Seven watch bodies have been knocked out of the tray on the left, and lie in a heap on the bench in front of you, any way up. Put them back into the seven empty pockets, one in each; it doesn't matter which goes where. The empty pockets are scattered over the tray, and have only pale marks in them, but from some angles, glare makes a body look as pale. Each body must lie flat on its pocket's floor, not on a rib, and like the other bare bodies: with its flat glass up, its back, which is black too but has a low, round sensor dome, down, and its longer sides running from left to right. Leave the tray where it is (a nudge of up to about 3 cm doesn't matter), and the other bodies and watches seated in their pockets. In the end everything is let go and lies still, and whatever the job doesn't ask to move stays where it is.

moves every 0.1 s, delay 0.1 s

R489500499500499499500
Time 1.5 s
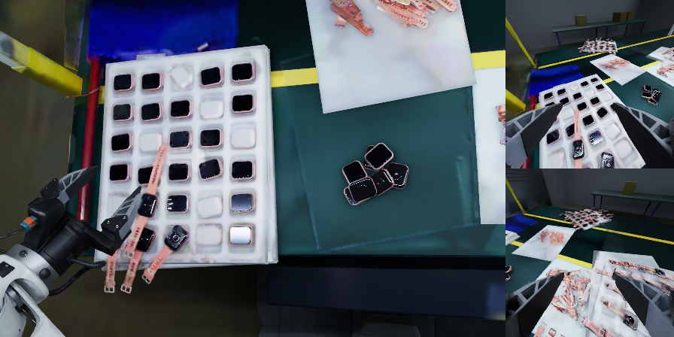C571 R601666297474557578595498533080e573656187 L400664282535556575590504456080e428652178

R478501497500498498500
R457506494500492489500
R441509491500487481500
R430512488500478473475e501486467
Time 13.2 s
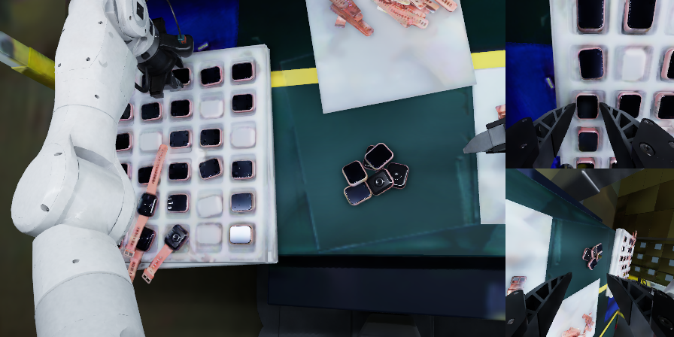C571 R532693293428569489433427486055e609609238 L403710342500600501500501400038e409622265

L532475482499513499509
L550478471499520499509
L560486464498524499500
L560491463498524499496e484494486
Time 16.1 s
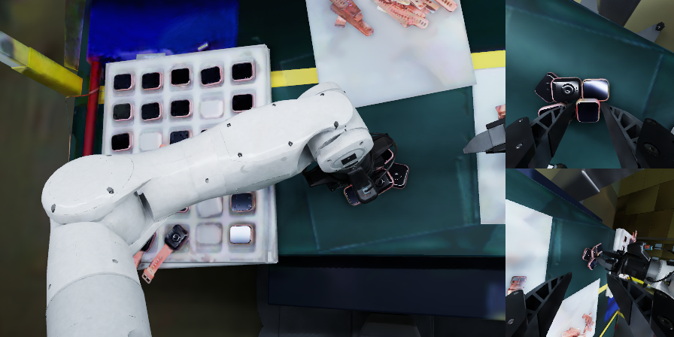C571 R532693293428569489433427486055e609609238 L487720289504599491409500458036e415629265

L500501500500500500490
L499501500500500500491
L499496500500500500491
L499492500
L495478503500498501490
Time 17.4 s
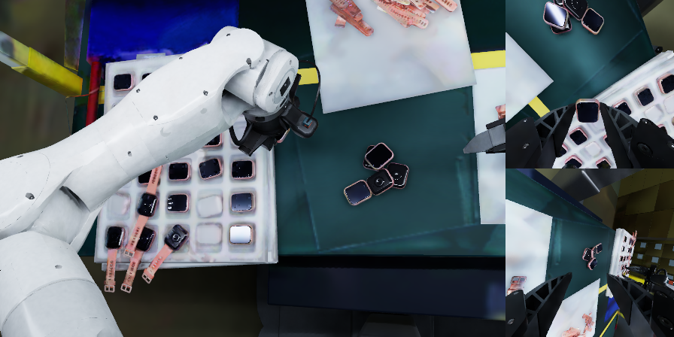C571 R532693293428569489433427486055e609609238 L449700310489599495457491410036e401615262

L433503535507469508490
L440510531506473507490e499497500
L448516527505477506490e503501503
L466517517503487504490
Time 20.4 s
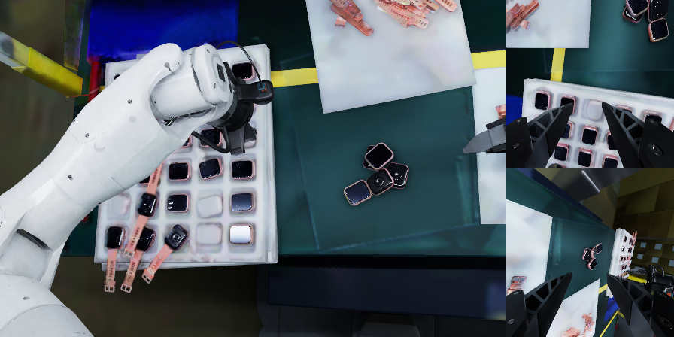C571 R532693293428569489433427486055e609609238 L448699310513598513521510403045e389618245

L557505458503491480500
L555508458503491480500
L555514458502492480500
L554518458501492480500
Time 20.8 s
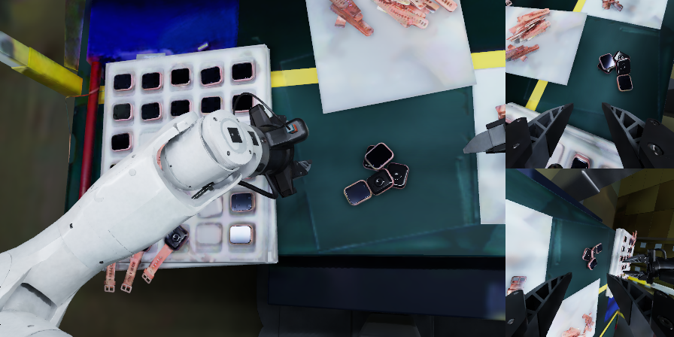C571 R532693293428569489433427486055e609609238 L471701294539589522536508407045e388627232

L546523464500494484500
L537527469499496488500
L521525481499498494500
L508522489e509513491
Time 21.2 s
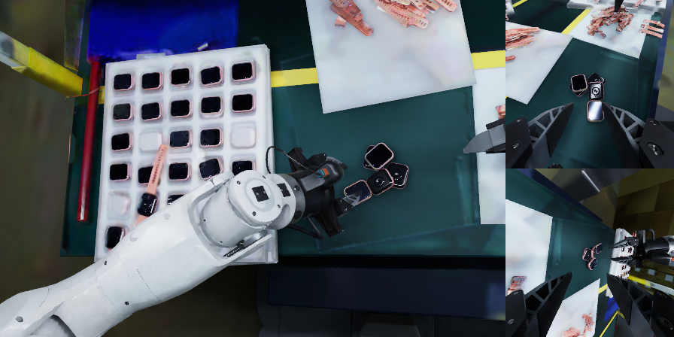C571 R532693293428569489433427486055e609609238 L486709284553581526543501410045e390634224

L502511498e506508495
L501504498
hold
hold
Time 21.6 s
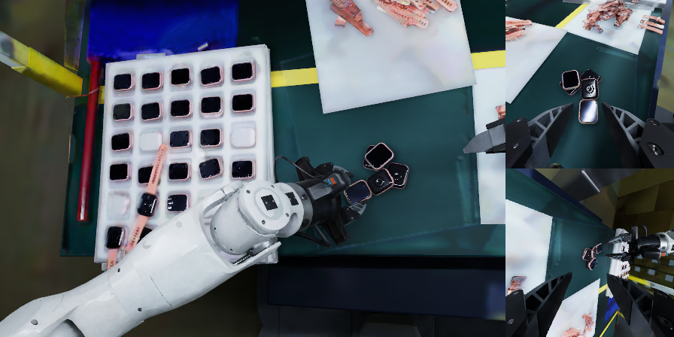C571 R532693293428569489433427486055e609609238 L487713282553581525543500410045e393638222

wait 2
L499508500
L499516500
L500520498
L500518498
L500512498
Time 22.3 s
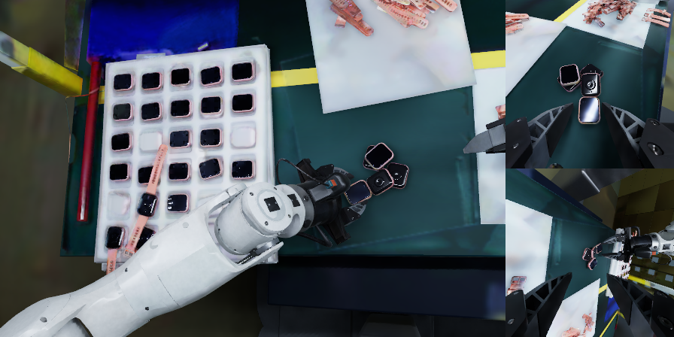C571 R532693293428569489433427486055e609609238 L487719282553581526543501410045e394639222

L500508499
L501504499500500500480
L501502499500500500480
L501501499500500500489
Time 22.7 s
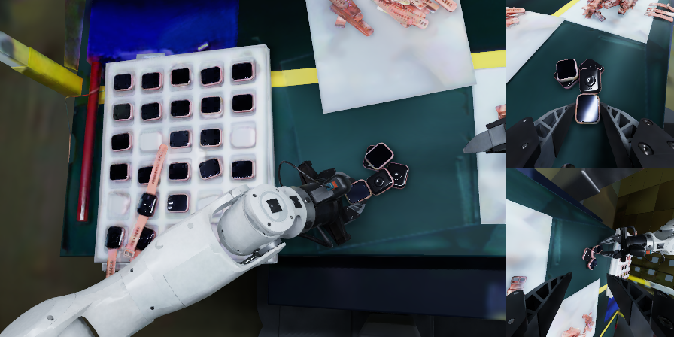C571 R532693293428569489433427486055e609609238 L487722282553581526543501410036e395640222

L500500499500500500491
L500497499500500500491
L500493499499501500491
L497480500
L494469502
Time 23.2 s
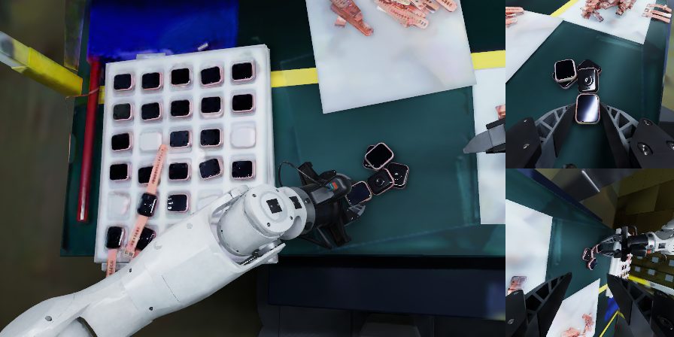C571 R532693293428569489433427486055e609609238 L486719281553581524543499410036e392636222

L473462501501506500490
L453460497501510501490
L436468500501511502490e467438491
L434477498501512501490e475439491
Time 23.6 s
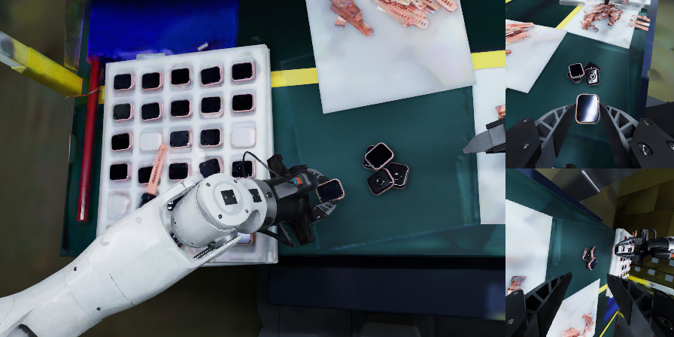C571 R532693293428569489433427486055e609609238 L471704280556581517531499405036e382620221

L428489496500512502490
L427495495500512502490
L426501496500512502490
L425505495499512502490
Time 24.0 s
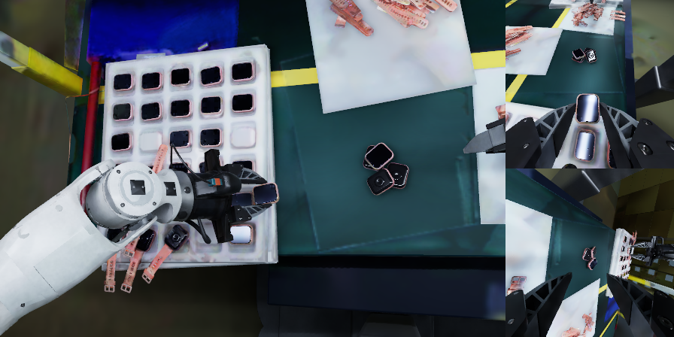C571 R532693293428569489433427486055e609609238 L442700279559581506511500401036e376601219

L434512497500509501490
L444517498500507501490
L466518498499504500490
L483516501
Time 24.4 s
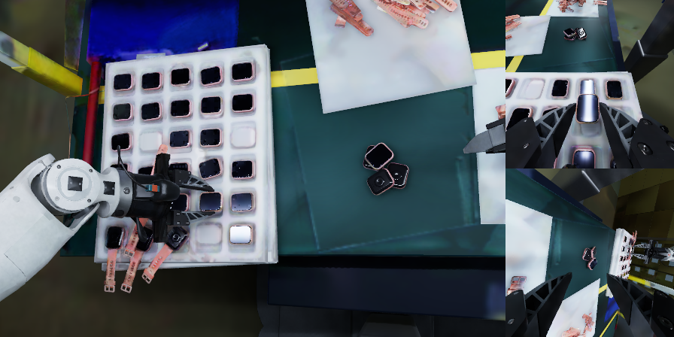C571 R532693293428569489433427486055e609609238 L420706277559581499499499400036e376600219

L495508502
L498502501
hold
hold
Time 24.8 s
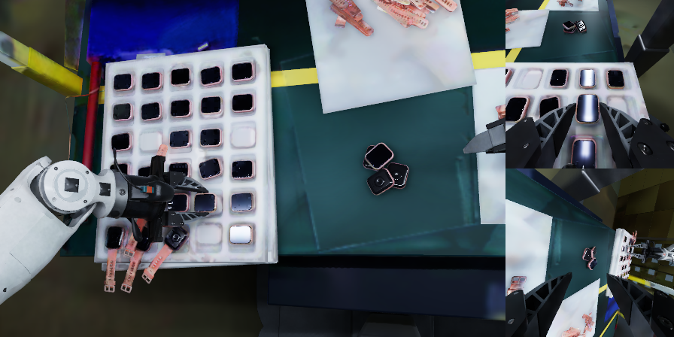C571 R532693293428569489433427486055e609609238 L419708278559581499500499400036e377603219

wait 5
L501505500501500500490
L501510500502499500490
L500511500
L499511498
Re499492505 L500507499
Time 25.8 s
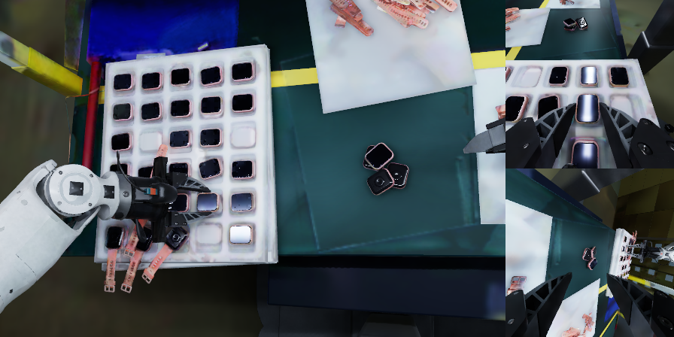C571 R532693293428569489433427486055e609608238 L419712278559581501501501400036e377605219

Re499491506 L500504499
R499496504 L500502500500500500514
R499499501
R500502498 L500500500500500500496
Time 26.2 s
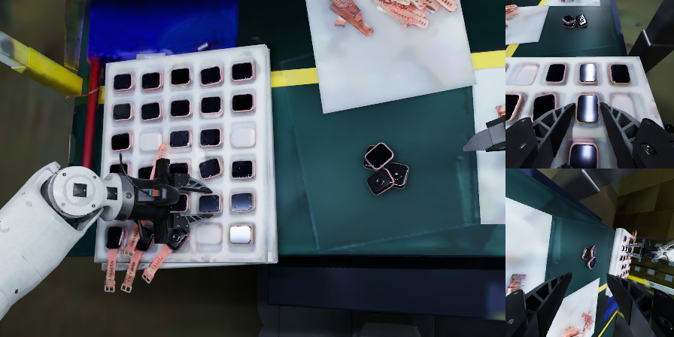C571 R532692293428569490433427485055e609607239 L419713278559581501501501400047e377607219

L500500500500500500491
R490501498502500498500 L500496500
R480502495504500496500 L500493500
R459506488514497483500 L500482501
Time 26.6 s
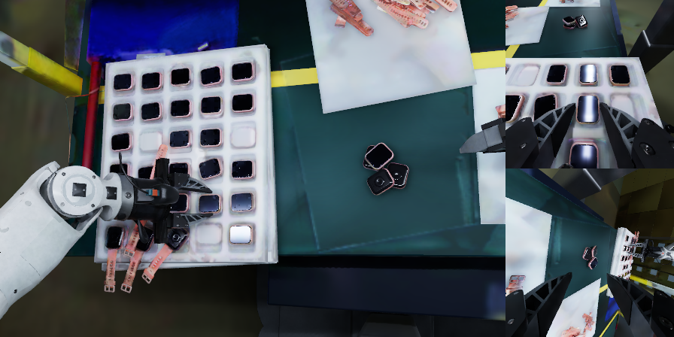C571 R528693292431572492430430484055e608606241 L419712278559581501500501400038e377604219

R449510487521495474500e488497521 L501472501
R455503484517495480500e487498522 L500481501
R457506485517494478500 L502477505
R468508489514495479500 L503483504
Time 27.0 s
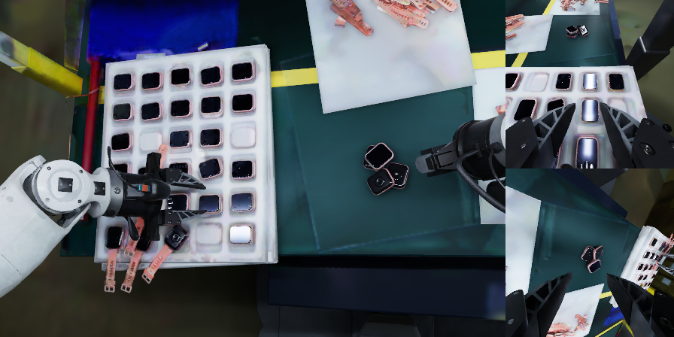C571 R515698291461591512411466469055e602607248 L420703279559580501501500400038e376597219

R458510484515492477500 L503473509
R469510489514494480500 L503481505
R458519481512491479500 L501486508
R462533487516493471500 L504489506
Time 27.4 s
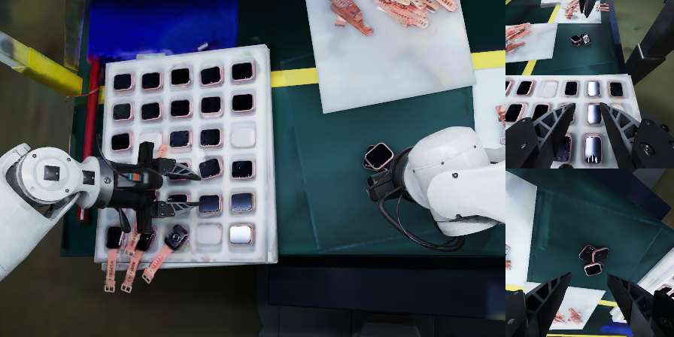C571 R504703289493595530408505461055e583614263 L420696281559581501501501400038e376593219

R462531483509493482500e425531519 L503491506
R474524485502495495500 L501496502
R495513496
R500505498
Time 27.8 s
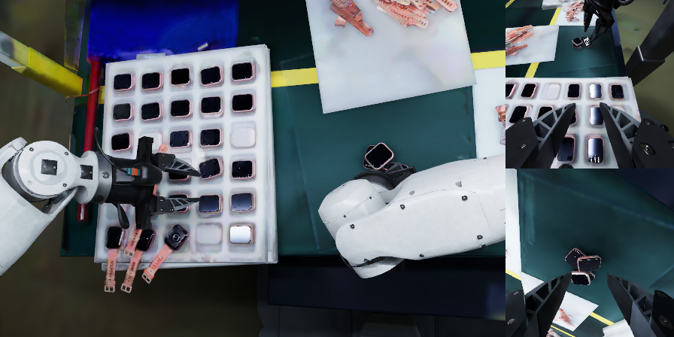C571 R494713285506593537413523457055e564623270 L421693283559581501501501400038e376592219

hold
R501502500
R502501500
hold
hold
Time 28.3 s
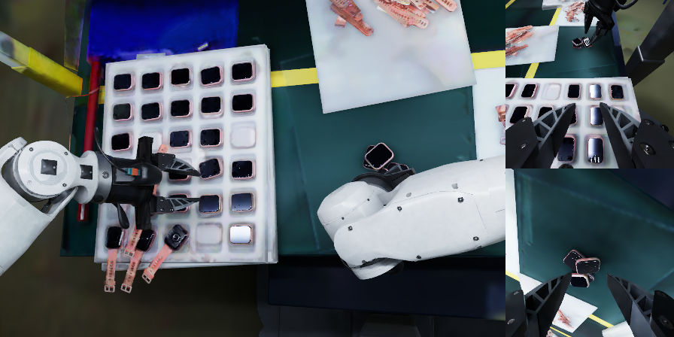C571 R494713285506593537413523456055e563623270 L421693283559581501501501400038e376592219

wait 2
R502508501499500501500
R504516502498499501500
R506518503
R505516502
R503511500
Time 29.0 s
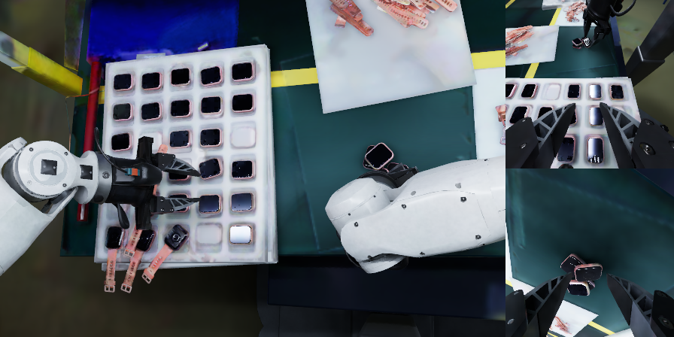C571 R496719286505593536413522456055e563624269 L421693283559581501501501400038e376592219

R502507499e496498502
R500504499499500500478e496495503
R499500502500500500478
R499499502500500500488
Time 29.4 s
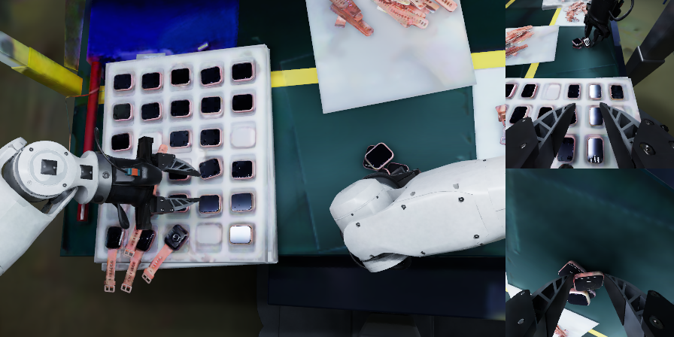C571 R496721286505594535413521456043e563624270 L421693282559581501501501400038e376592219

R499500500500500500490
R498497500500500500491 L503499502500499497500
R498493499500500500491 L506497503499499495500
R495481499501501503490 L511495506498498490500
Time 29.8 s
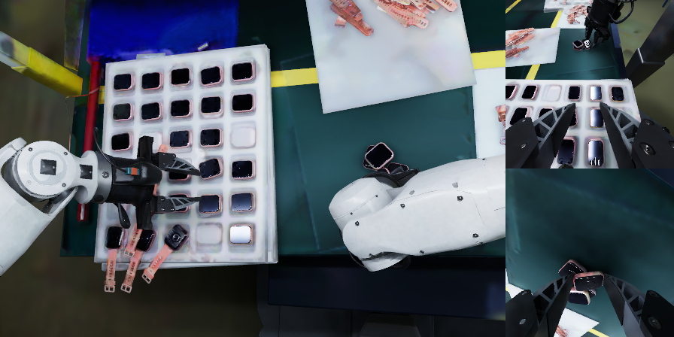C571 R496720285505594535413521456043e564623270 L422693282562579501501500400038e376594219

R493471500502503506490 L517491512498496486500
R490463504503512523490 L523488516496494481510
R487459508504519539490 L529485518495494476510
R495466510501522543490 L533485520495494474505
